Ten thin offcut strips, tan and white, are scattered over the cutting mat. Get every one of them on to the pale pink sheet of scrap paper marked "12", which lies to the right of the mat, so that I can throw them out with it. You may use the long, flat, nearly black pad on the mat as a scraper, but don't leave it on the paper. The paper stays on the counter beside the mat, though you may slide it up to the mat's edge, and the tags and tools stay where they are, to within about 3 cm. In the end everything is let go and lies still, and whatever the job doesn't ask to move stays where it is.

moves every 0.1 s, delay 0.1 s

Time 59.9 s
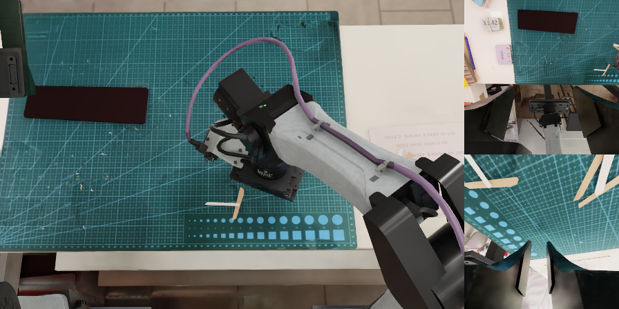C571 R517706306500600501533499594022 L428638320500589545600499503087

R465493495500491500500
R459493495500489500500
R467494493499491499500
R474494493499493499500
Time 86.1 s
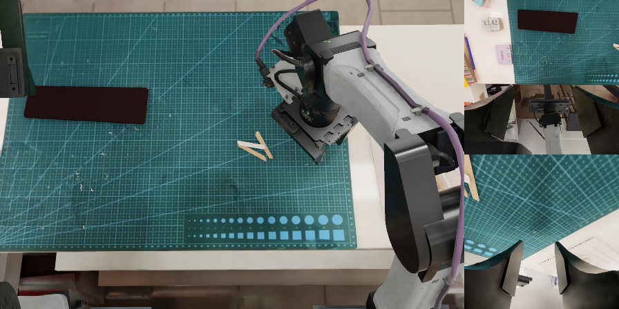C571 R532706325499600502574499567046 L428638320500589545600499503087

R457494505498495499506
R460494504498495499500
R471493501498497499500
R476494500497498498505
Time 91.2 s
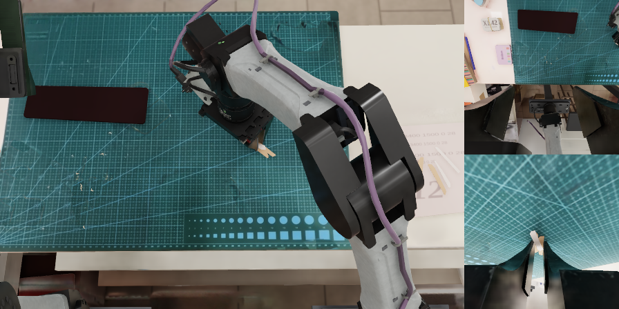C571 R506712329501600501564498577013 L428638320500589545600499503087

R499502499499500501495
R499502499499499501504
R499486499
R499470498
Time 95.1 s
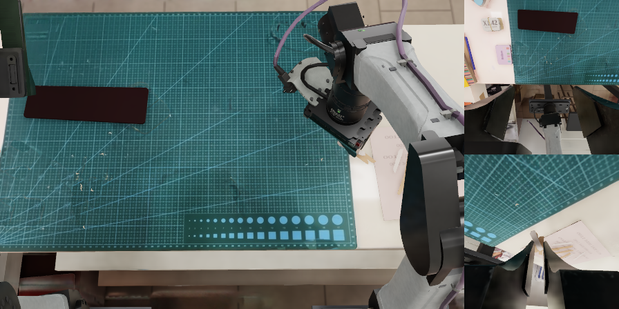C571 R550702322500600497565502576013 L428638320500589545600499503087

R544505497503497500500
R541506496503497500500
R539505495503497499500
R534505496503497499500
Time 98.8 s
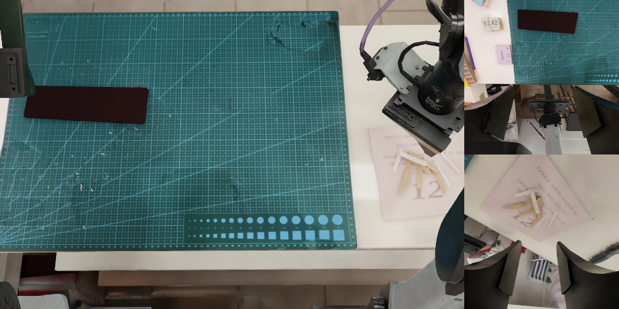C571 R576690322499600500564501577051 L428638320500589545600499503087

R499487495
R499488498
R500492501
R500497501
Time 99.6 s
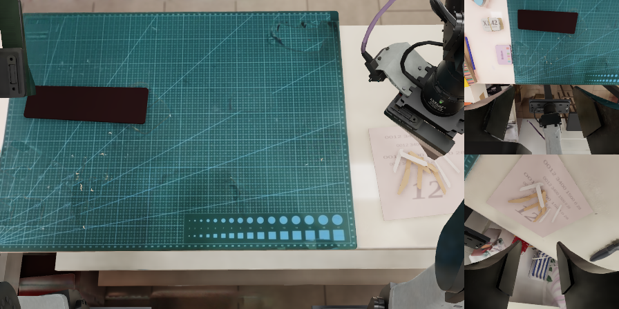C571 R575687320499600500564500577051 L428638320500589545600499503087

hold
hold
hold
hold
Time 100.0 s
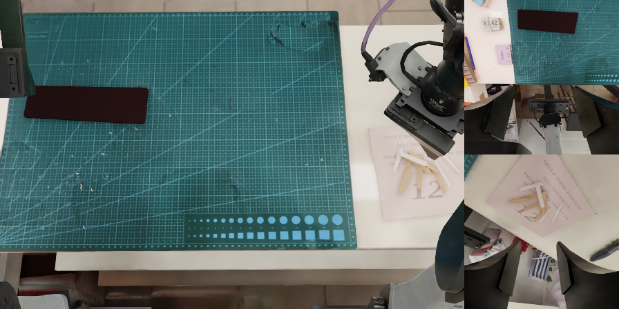C571 R575687320499600500564500577051 L428638320500589545600499503087

hold
hold
hold
hold
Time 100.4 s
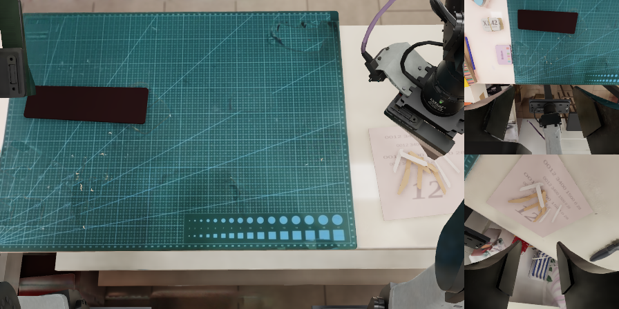C571 R575687320499600500564500577051 L428638320500589545600499503087

done
